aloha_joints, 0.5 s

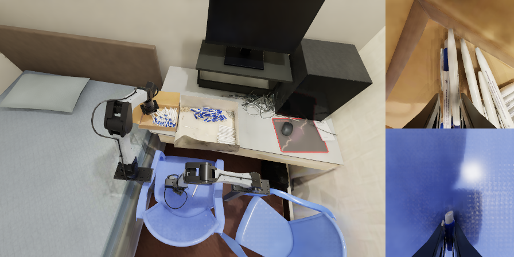R joints 92 162 85 -8 2 24, -10 79 -3, 4 10 -99, 93 -38 0, 12. L joints -6 112 81 -50 -6 -38, 393 306 308, 15 9 -98, 53 -84 0, 23. Camera -194 -7 1210, 48 3 -87, 10 -100 2
[-0.107, 1.958, 1.407, -0.880, -0.107, -0.669, 0.24, 1.612, 2.822, 1.486, -0.136, 0.042, 0.424, 0.12]

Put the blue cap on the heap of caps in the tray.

[-0.110, 1.948, 1.419, -0.922, -0.107, -0.669, 0.24, 1.581, 2.600, 1.367, -0.283, 0.029, 0.299, 0.00]
